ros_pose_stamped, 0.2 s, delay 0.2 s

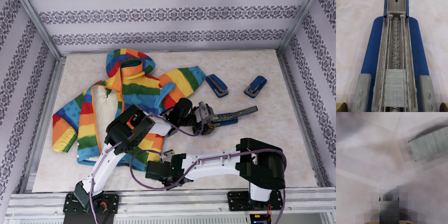R 86 -2 13, 19 6 -98, 33 -94 1, 10. L 337 -178 11, 16 -91 -38, -98 -17 1, 59. Camera -150 8 953, 49 1 -87, -2 -100 -1
right_pose: {position: {x: 0.0865, y: -0.0024, z: 0.0130}, orientation: {x: -0.981, y: -0.166, z: -0.098, w: 0.012}}
right_gripper: {position: 0.0101}
left_pose: {position: {x: 0.3365, y: -0.1777, z: 0.0113}, orientation: {x: 0.638, y: -0.531, z: 0.424, w: 0.362}}
left_gripper: {position: 0.0592}

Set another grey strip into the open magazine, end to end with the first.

right_pose: {position: {x: 0.0948, y: -0.0284, z: 0.0837}, orientation: {x: -0.996, y: -0.052, z: -0.078, w: 0.002}}
right_gripper: {position: 0.0000}
left_pose: {position: {x: 0.3365, y: -0.1780, z: 0.0113}, orientation: {x: 0.638, y: -0.531, z: 0.424, w: 0.362}}
left_gripper: {position: 0.0446}
